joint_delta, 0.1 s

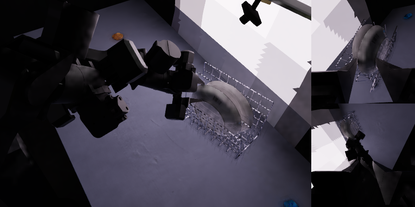R joints 30 87 120 -80 -2 129, 292 -74 378, 58 37 -73, -82 25 -52, 33. L joints -28 127 107 -12 -6 34, 567 -28 154, 79 -29 -54, -59 -62 -52, 46. Camera 159 -441 791, 34 54 -77, 84 -54 0

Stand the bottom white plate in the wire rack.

R500500500500500500501 L500500500500500500502
